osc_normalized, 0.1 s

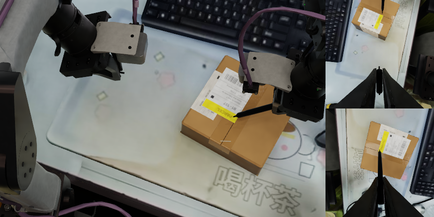R 286 -59 138, -4 25 -97, 99 12 -1, 9. L 247 212 154, 8 -46 -88, -98 -20 2, 13. Camera -107 -2 881, 40 15 -91, 34 -94 0

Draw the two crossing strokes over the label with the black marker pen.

[-0.003, 0.003, -0.014, -0.007, 0.011, 0.000, 1.00, 0.000, 0.000, 0.000, 0.000, 0.000, 0.000, 1.00]
